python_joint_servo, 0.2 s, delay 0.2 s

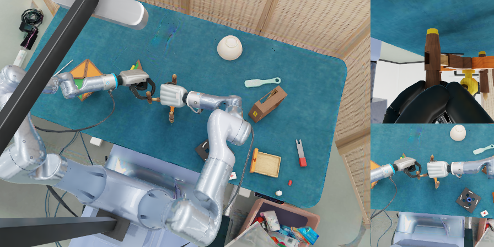R joints 83 -93 -22 -46 -114 64 -2, 422 8 118, 16 6 -98, -32 95 0, 15, tips -19 92 112, -40 105 142, -39 76 93, -50 75 74, -64 75 60. L joints -47 -80 -10 -75 103 34 -42, 391 98 114, -40 -75 -52, 89 -46 -2, 16, tips 10 96 116, 33 108 146, 30 72 85, 43 78 70, 57 75 56. Camera 7 -193 1224, 28 10 -95, 34 -94 0
right.servo_j([1.447, -1.623, -0.376, -0.806, -1.987, 1.117, -0.033])
right.gripper.move(0.015)
right.move_thumb(-0.019, 0.092, 0.112)
right.move_index(-0.040, 0.105, 0.142)
right.move_middle(-0.039, 0.076, 0.093)
right.move_ring(-0.050, 0.075, 0.074)
right.move_little(-0.064, 0.075, 0.060)
left.servo_j([-0.824, -1.403, -0.181, -1.310, 1.793, 0.585, -0.741])
left.gripper.move(0.016)
left.move_thumb(0.010, 0.096, 0.116)
left.move_index(0.033, 0.108, 0.146)
left.move_middle(0.030, 0.072, 0.085)
left.move_ring(0.043, 0.078, 0.070)
left.move_little(0.057, 0.075, 0.056)

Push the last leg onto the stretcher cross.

right.gripper.move(0.000)
left.servo_j([-0.828, -1.414, -0.198, -1.315, 1.772, 0.563, -0.716])
left.gripper.move(0.000)
left.move_ring(0.043, 0.079, 0.070)
